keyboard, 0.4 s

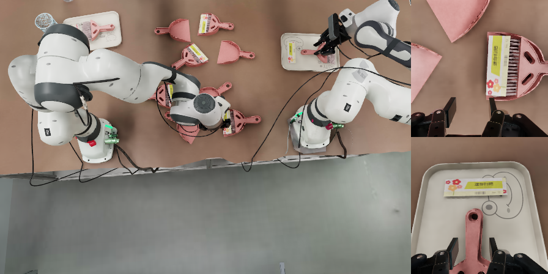R 568 1115 714, -47 88 1, 5 1 100, 48. L 45 1083 280, 16 99 1, 98 -16 9, 51. Camera 1161, -1 98 22, 100 1 0

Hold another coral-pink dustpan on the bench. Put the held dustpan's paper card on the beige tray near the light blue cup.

R> r37 w1
